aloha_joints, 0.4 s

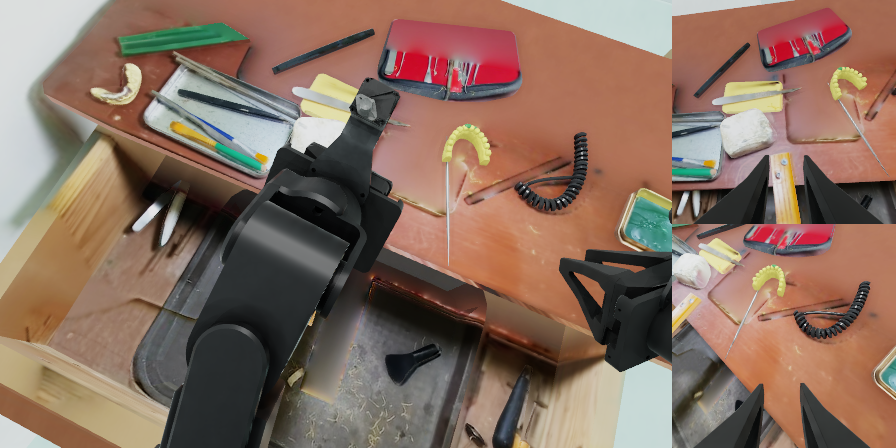R joints -8 9 3 -101 -26 9 66, 450 -163 71, 62 37 -69, 31 -93 -21, 28. L joints 23 1 -15 88 5 -11 -66, 530 48 95, 64 -27 -72, -46 -89 -7, 26. Camera 357 66 525, 28 -1 -96, 0 -100 1
[0.395, 0.022, -0.269, 1.539, 0.087, -0.197, -1.156, 0.26, -0.133, 0.164, 0.053, -1.769, -0.458, 0.164, 1.154, 0.28]

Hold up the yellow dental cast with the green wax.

[0.703, 0.126, -0.404, 1.051, 0.198, -0.268, -1.220, 0.26, -0.280, 0.178, 0.109, -1.614, -0.627, 0.215, 1.377, 0.28]
